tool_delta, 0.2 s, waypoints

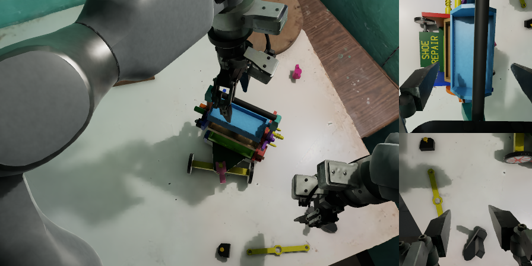R 207 788 110, -29 95 -6, 3 7 100, 48. L 76 679 302, 15 95 -28, -43 -19 -88, 84. Camera 922, 0 94 33, 100 0 0

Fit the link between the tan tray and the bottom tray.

R501471521498489495499 L500500500500500500501
